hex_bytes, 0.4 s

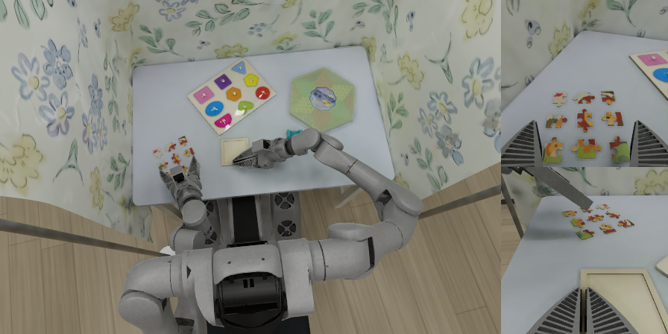R -66 1254 404, -79 61 -3, -4 0 100, 5. L -276 1196 372, -35 62 70, 90 1 44, 119. Camera 1272, -1 96 29, 100 1 0

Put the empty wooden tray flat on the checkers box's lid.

8307FB7D6800800800FFF7FF7FA804800800800003
